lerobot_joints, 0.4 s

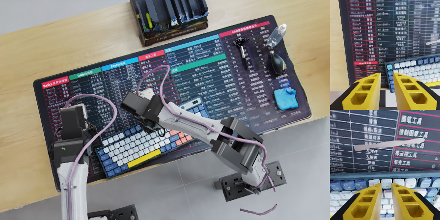R joints 45 112 81 -54 4 36, 277 6 41, 11 -1 -99, 14 -99 2, 15. L joints -8 74 62 -60 -2 -7, 272 220 143, 31 -1 -95, -1 -100 1, 20. Camera 53 43 1223, 21 -7 -98, -28 -96 0
{"right_j1.pos": 44.7, "right_j2.pos": 112.5, "right_j3.pos": 80.9, "right_j4.pos": -54.3, "right_j5.pos": 4.5, "right_j6.pos": 36.2, "right_grip.pos": 16, "left_j1.pos": -7.6, "left_j2.pos": 74.4, "left_j3.pos": 61.7, "left_j4.pos": -59.5, "left_j5.pos": -1.9, "left_j6.pos": -7.0, "left_grip.pos": 21}

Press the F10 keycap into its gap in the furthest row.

{"right_j1.pos": 44.9, "right_j2.pos": 111.2, "right_j3.pos": 80.6, "right_j4.pos": -54.5, "right_j5.pos": 4.6, "right_j6.pos": 36.4, "right_grip.pos": 32, "left_j1.pos": -7.6, "left_j2.pos": 74.4, "left_j3.pos": 61.7, "left_j4.pos": -59.5, "left_j5.pos": -1.9, "left_j6.pos": -7.0, "left_grip.pos": 21}
